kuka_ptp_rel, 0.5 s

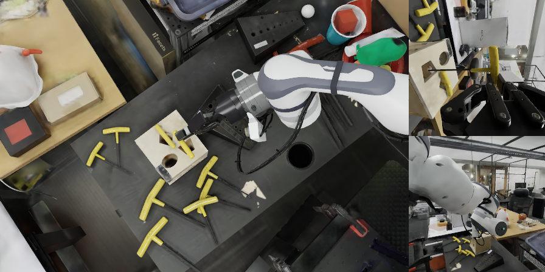R joints -76 75 58 -113 22 141 -35, 608 20 267, 32 91 -26, 15 22 96, 14. Camera 474 108 1387, 8 -11 -99, -74 -67 1

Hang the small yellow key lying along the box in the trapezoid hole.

PTP_REL {A1 2.39, A2 5.21, A3 -3.32, A4 5.34, A5 -1.72, A6 -0.91, A7 -2.82}
GRIP(0.0)
